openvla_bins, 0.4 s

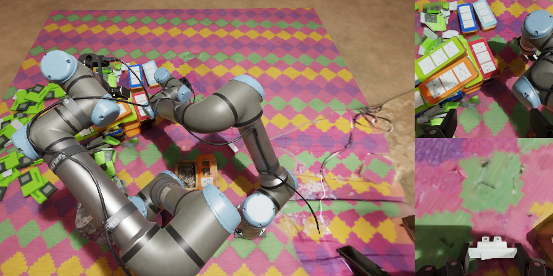R -130 -191 1306, 28 32 91, 54 73 -42, 57. L -340 -149 821, 2 3 100, 100 -2 -2, 87. Camera 1059, 0 -50 -87

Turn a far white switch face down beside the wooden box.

129 123 120 87 74 159 207 128 128 128 128 128 128 254
